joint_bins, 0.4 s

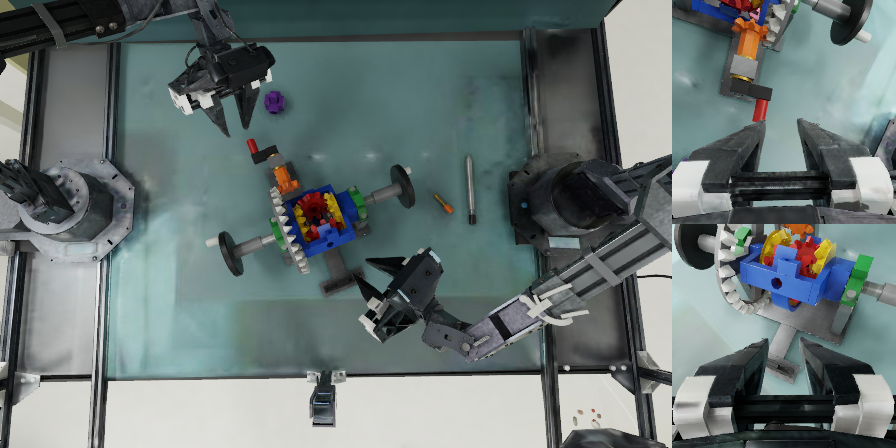R joints 41 11 26 -64 61 126, -132 -73 128, 49 63 -60, 72 -68 -12, 31. L joints 37 9 13 -31 87 95, 114 146 156, -59 -9 -80, -53 79 30, 30. Camera -161 -10 797, 16 -2 -99, -2 -100 2

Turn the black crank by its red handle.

130 160 123 122 130 141 132 139 146 124 113 135 166 130
